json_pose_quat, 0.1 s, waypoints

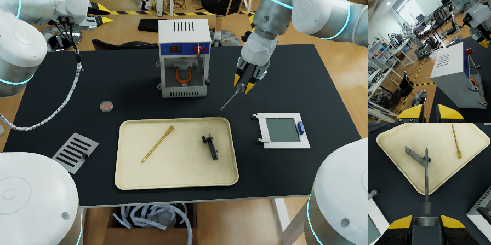R 791 -194 132, -25 32 -91, 64 76 9, 32. L 871 214 347, 60 -63 -49, -77 -28 -57, 15. Camera 76 26 857, 62 -3 -79, -4 -100 1
{"right": {"position": [0.791, -0.194, 0.132], "rotation": [0.177, -0.326, -0.922, -0.110], "gripper": 0.032}, "left": {"position": [0.871, 0.214, 0.347], "rotation": [0.023, 0.622, -0.599, 0.504], "gripper": 0.015}}

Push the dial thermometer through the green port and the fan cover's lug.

{"right": {"position": [0.808, -0.234, 0.156], "rotation": [0.160, -0.406, -0.890, -0.132], "gripper": 0.001}, "left": {"position": [0.871, 0.213, 0.347], "rotation": [0.022, 0.621, -0.599, 0.505]}}
